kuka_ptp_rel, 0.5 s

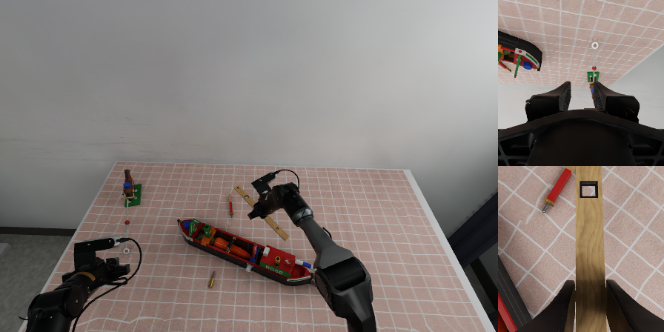R joints 23 126 -114 7 54 -19, 502 -58 121, 36 28 -89, 62 -78 1, 21. L joints 14 51 -41 -4 41 4, 253 342 217, 68 13 -73, -18 98 0, 29. Camera -43 -37 890, 70 2 -71, 3 -100 0

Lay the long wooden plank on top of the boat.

R: PTP_REL {A1 7.48, A2 -4.99, A3 3.95, A4 9.19, A5 1.64, A6 -18.70}
R: GRIP(0.0)
L: GRIP(29.8)
